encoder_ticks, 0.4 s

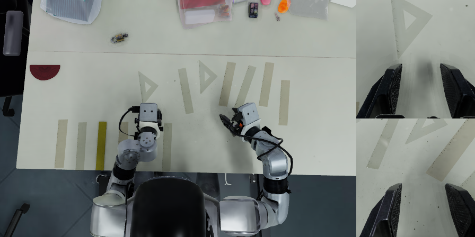R joints -2 -39 -19 -33 47 66 24, 258 -180 53, 64 45 -62, 41 -88 -22, 46. L joints -18 6 -12 -34 -68 74 76, 273 66 33, 72 -2 -70, -6 -100 -3, 41. Camera 135 -2 857, 14 -2 -99, -2 -100 2
2023,1602,1829,1667,2584,2797,2320,46,1838,2118,1910,1660,1269,2893,2918,41

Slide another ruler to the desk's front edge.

1804,1803,1905,1641,2604,3039,2000,45,1792,2224,2078,1668,1151,2942,2854,42
